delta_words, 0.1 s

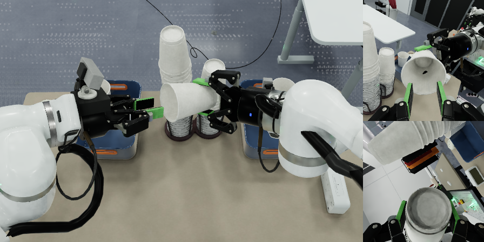R 26 647 496, -86 26 44, -1 86 -52, 68. L -71 614 439, 87 29 41, 49 -33 -81, 44. Camera 1058, -1 83 55, 100 2 0

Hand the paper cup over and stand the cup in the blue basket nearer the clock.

R right 0 tipaway 0 close 1 L right 29 down 7 away 17 tipleft 1 open 1
